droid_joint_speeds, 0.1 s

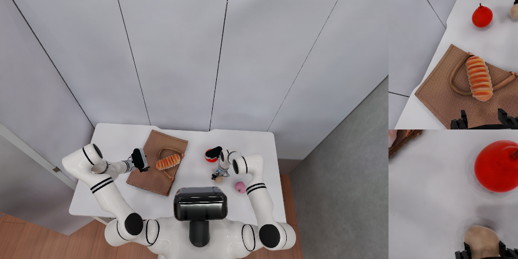R joints 98 105 -46 49 3 32 -17, 376 -112 42, 5 6 -100, 52 -86 -2, 47. L joints -79 -48 43 -102 -100 -28 207, 383 293 182, 49 -29 -82, -84 -39 -37, 54. Camera -108 29 1351, 52 1 -85, 5 -100 2

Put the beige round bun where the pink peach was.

[0.06, -0.03, 0.00, 0.05, 0.00, 0.00, 0.02, 0.43, 0.00, 0.00, 0.00, 0.00, 0.00, 0.00, 0.00, 0.00]
